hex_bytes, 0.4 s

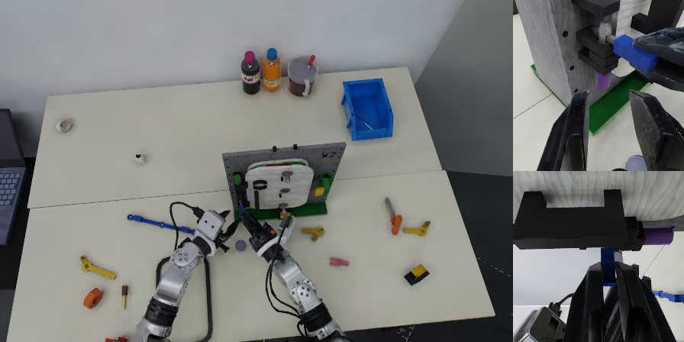R -50 880 316, -59 1 81, 0 100 -2, 9. L -81 907 317, 58 37 73, 79 0 -62, 28. Camera 1017, -2 90 44, 100 2 0

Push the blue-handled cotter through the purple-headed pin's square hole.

81B7F47FE800822802B3F800800800800800800A56
